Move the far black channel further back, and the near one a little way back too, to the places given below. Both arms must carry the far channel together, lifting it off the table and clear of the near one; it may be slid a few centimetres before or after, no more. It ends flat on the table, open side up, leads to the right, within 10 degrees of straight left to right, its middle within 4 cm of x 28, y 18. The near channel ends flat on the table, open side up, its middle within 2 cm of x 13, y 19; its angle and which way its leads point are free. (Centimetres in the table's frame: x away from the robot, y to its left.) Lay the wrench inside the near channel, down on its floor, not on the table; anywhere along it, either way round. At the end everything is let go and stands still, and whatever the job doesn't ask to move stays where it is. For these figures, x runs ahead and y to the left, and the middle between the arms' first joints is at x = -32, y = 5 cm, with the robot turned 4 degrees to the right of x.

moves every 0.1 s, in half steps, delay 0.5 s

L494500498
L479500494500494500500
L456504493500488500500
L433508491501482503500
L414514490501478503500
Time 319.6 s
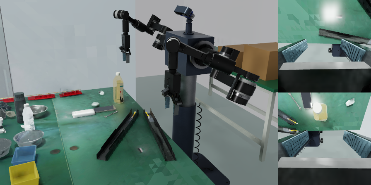C520 R478638801500600496470504595086 L543650595500600499464501593086

L398522495501474503500
L385530501501470503500
L378540509502468501500
L371550521502466501500
L371560532501466503500
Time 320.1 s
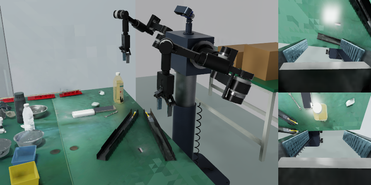C520 R478638801500600496470504595085 L531652593499600501453499588086

L376570542501466503500
L386574550502466501500
L398576559502468501500
L414576562502472501500
L427572561502474501500
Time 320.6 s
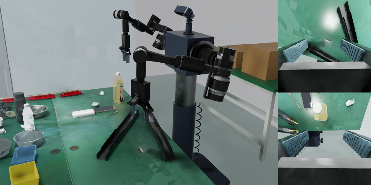C520 R478638801500600496470504595085 L499662595496600502427496568086

L443566558500478500500
L458554551500482500500
L473538539500488500500
L486520522499494502500
L495506509
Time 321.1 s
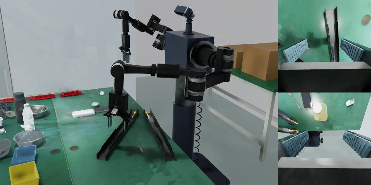C520 R478638801500600496470504595085 L472682608494600503409493540086

hold
hold
hold
hold
R485510484501494504500
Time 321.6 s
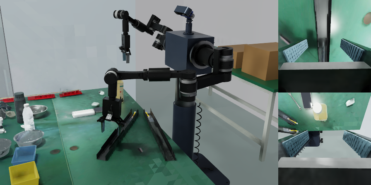C520 R478638801500600496470504595085 L463693618493600503404492527086

R450534439503478516500
R423560385504460525500
R424574347502448529500
R451572342497448525500
R480550386496464516500
R496522452500484506500
R499504491
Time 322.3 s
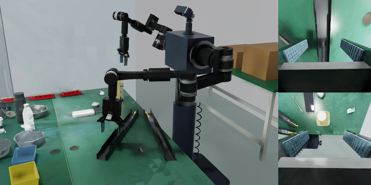C520 R471643792493600497459500591085 L463693618493600502404492527086

hold
hold
hold
R500512489499498502500
R497540461496488505500
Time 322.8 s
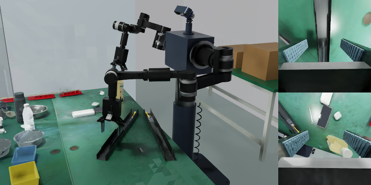C520 R462655765479597491434493575085 L463693618493600502404492527086

R501574426494476506500
R519602394490466509500
R548614366486458510500
R582610351479454505500
R609596352476452502500
R623572366474456501500
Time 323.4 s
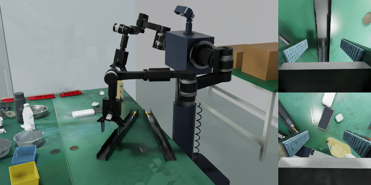C520 R461663757477596487428492569085 L463693618493600502404492527086

R613544394477466498500
R576522436484480496500
R532508476494492500500
R506504496
hold
